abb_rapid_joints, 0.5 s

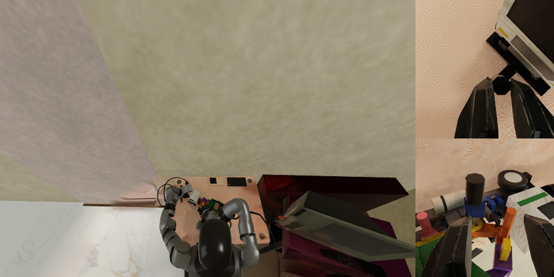R joints -113 -14 111 -29 28 58 7, 244 68 100, 46 34 -82, 26 83 49, 39. L joints -53 43 -25 38 9 21 -71, 356 172 45, 19 -46 -87, -93 -37 -1, 13. Camera -55 50 1145, 64 0 -77, 2 -100 2
T_ROB_R: MoveAbsJ [-113.5,-14.1,110.6,-28.9,28.1,58.5,7.2], vmax, fine, tool0;
T_ROB_R: g_MoveTo 39.4;
T_ROB_L: MoveAbsJ [-52.8,42.8,-24.9,37.7,8.9,20.8,-71.3], vmax, fine, tool0;
T_ROB_L: g_MoveTo 13.0;

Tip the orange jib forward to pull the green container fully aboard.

T_ROB_R: MoveAbsJ [-94.8,-15.5,104.5,-39.2,27.7,83.2,-16.6], vmax, fine, tool0;
T_ROB_R: g_MoveTo 40.1;
T_ROB_L: g_MoveTo 0.0;
